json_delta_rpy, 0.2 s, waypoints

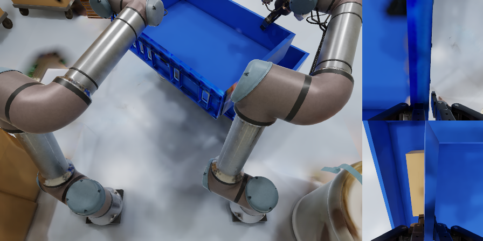R 684 -402 374, 27 27 -92, -69 72 0, 13. L 657 190 377, 23 21 -95, -69 72 0, 14. Camera -150 -43 1012, 49 1 -87, -1 -100 -2

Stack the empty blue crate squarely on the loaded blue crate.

{"right": {"position": {"x": 9.7, "y": -35.1, "z": 0.0}, "rotation": {"roll": 0.1, "pitch": -0.1, "yaw": -1.0}, "grip": 0.00}, "left": {"position": {"x": -0.3, "y": -35.0, "z": -5.0}, "rotation": {"roll": 0.3, "pitch": 0.3, "yaw": 1.2}, "grip": 0.00}}
